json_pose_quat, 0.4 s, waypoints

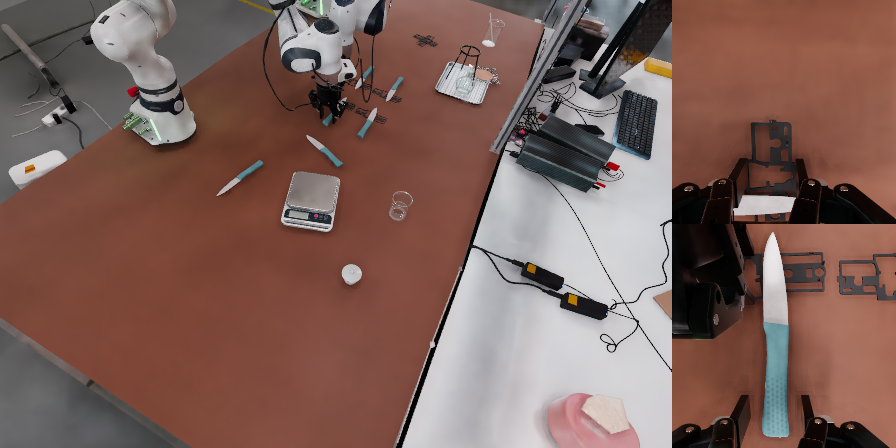R 401 -190 21, -1 18 -98, 100 2 -1, 47. L 366 -68 11, 0 -3 -100, -2 100 -3, 44. Camera 866 -1163 848, -21 55 -81, 88 46 8
{"right": {"position": [0.401, -0.190, 0.021], "rotation": [0.068, -0.696, -0.712, -0.061], "gripper": 0.047}, "left": {"position": [0.366, -0.068, 0.011], "rotation": [0.000, -0.012, 1.000, -0.017], "gripper": 0.044}}

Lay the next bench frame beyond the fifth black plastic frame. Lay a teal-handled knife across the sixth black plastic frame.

{"right": {"position": [0.399, -0.193, 0.021], "rotation": [0.067, -0.694, -0.715, -0.057], "gripper": 0.046}, "left": {"rotation": [0.000, -0.013, 1.000, -0.017], "gripper": 0.005}}
